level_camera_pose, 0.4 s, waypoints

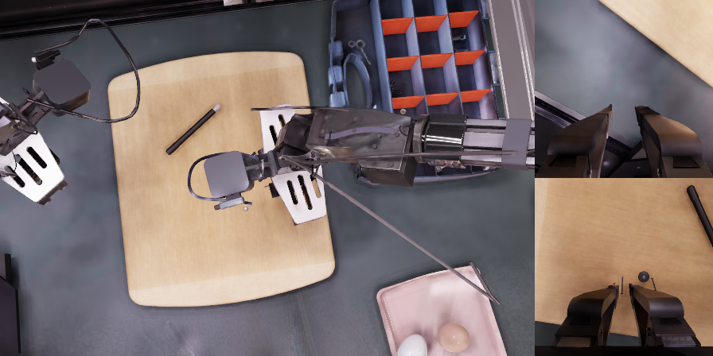R 8 837 129, -28 96 -8, -30 -1 95, 11. L -290 765 142, 0 100 0, 68 0 -73, 21. Camera 888, 0 99 16, 100 0 0
R502709282472596492470499595011 L427691285500600500568500427021

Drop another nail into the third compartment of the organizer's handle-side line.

R502715281471595492469499595012 L427691285499600500568500427022
